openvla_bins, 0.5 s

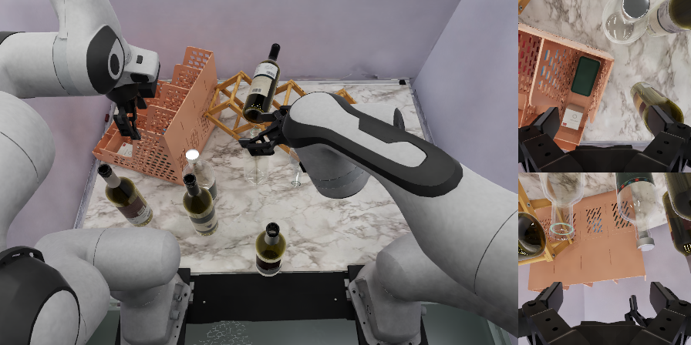R -13 -98 751, -73 -8 68, -54 69 -49, 85. L -285 -122 781, -1 49 87, 2 87 -49, 85. Camera 935, 1 -50 -87

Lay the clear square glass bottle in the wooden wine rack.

144 144 170 132 140 138 255 128 128 128 128 128 128 255
